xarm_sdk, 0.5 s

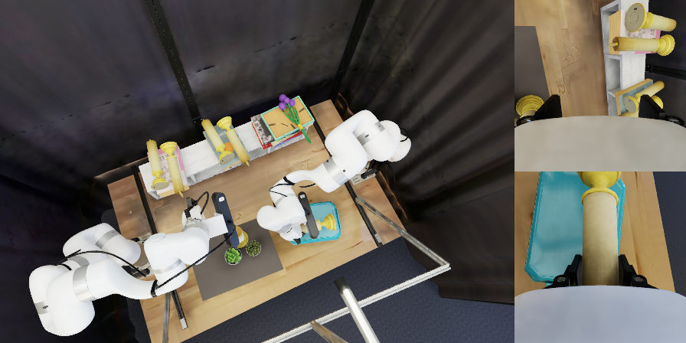R -191 -123 163, -21 -43 -88, -97 17 14, 40. L -29 214 405, 48 -6 -87, 87 -9 49, 89. Camera -294 112 1481, 29 -13 -95, -41 -91 0
right.set_servo_cartesian([-191.2, -123.0, 163.0, 170.7, -27.2, -95.7])
right.set_gripper_position(382)
left.set_servo_cartesian([-29.1, 214.2, 405.4, 150.9, 0.6, 84.0])
left.set_gripper_position(850)

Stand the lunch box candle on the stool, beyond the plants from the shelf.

right.set_servo_cartesian([-222.2, -63.7, 219.3, 163.2, -9.7, -87.2])
right.set_gripper_position(0)
